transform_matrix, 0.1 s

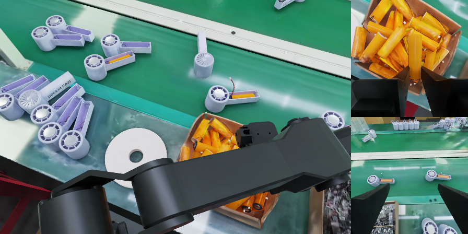R 353 -311 279, 75 0 -66, -1 -100 -2, 86. L 237 101 117, 19 12 -97, 46 -89 -2, 16. Camera 58 190 614, 43 18 -88, 38 -92 0
right matrix: 0.661 -0.015 0.750 0.353 -0.022 -1.000 0.000 -0.311 0.750 -0.017 -0.661 0.279; gripper: 0.086
left matrix: 0.865 0.462 0.195 0.237 0.447 -0.887 0.119 0.101 0.228 -0.016 -0.974 0.117; gripper: 0.016

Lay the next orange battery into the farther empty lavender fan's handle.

right matrix: 0.661 -0.014 0.750 0.353 -0.022 -1.000 0.000 -0.311 0.750 -0.016 -0.661 0.279
left matrix: 0.866 0.462 0.193 0.237 0.446 -0.887 0.120 0.101 0.227 -0.018 -0.974 0.125; gripper: 0.011
